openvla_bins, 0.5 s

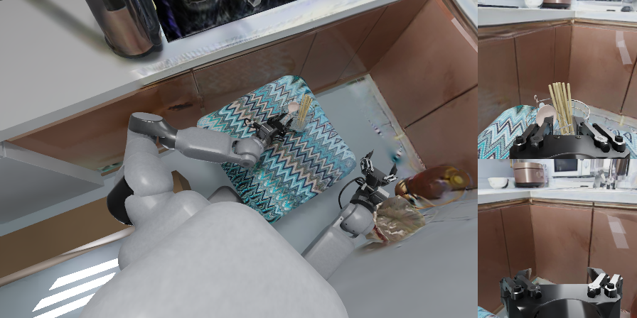R 540 -7 908, 57 -68 46, 80 57 -16, 88. L 216 -182 1027, 64 -54 55, 73 64 -22, 27. Camera 1148, 0 -26 -96

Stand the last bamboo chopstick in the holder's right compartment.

128 128 128 128 128 128 255 116 132 115 102 95 140 81
